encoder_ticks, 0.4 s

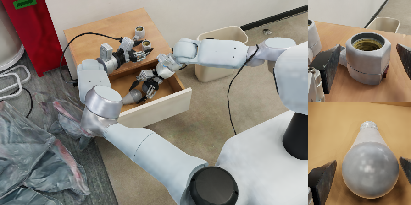R joints 8 75 -61 54 44 -5 -45, 592 153 337, 5 77 -64, 99 4 13, 72. L joints 157 66 -79 -40 -111 -23 58, 721 29 475, 31 -93 -21, -95 -32 0, 62. Camera -124 414 1393, 51 -25 -82, -44 -90 1
2143,2903,1350,2665,2547,1987,1531,72,3829,2798,1146,1597,789,1787,2705,62

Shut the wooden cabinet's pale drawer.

2154,2879,1354,2699,2550,1971,1528,73,3813,2779,1149,1571,793,1789,2704,62
